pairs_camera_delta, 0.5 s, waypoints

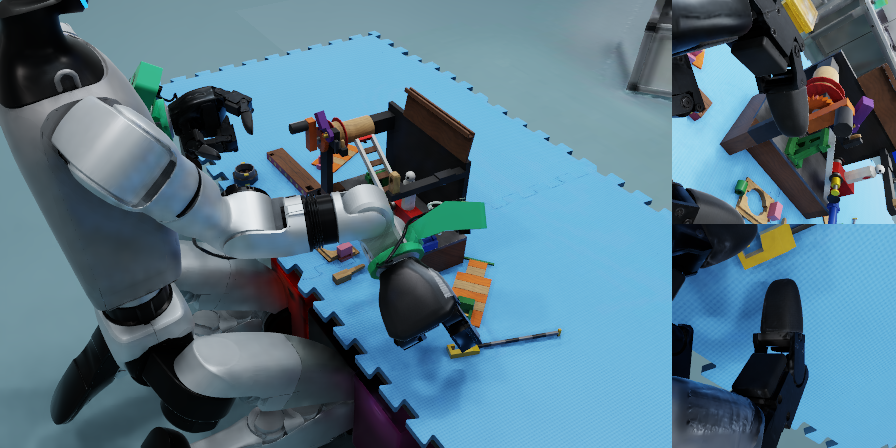R 156 127 819, 47 54 70, 45 54 -72, 25, tips 6 69 125, 3 103 118, -42 46 51. L -151 -122 964, 60 63 -50, -77 62 -14, 51, tips -8 -57 130, -9 -116 125, -46 -48 60. Camera 655, 0 -79 -62

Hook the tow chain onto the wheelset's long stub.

R: position x=-15 y=+19 z=+4 rotation rx=+0.4 ry=-0.3 rz=+5.6 grip=+7 thumb thumb_x=+0 thumb_y=+0 thumb_z=+0 index index_x=+0 index_y=-1 index_z=+0 middle middle_x=+0 middle_y=+0 middle_z=+0 | L: position x=+0 y=+0 z=+0 rotation rx=-0.1 ry=+0.0 rz=+0.1 grip=+6 thumb thumb_x=+0 thumb_y=+0 thumb_z=+0 index index_x=+0 index_y=+0 index_z=+0
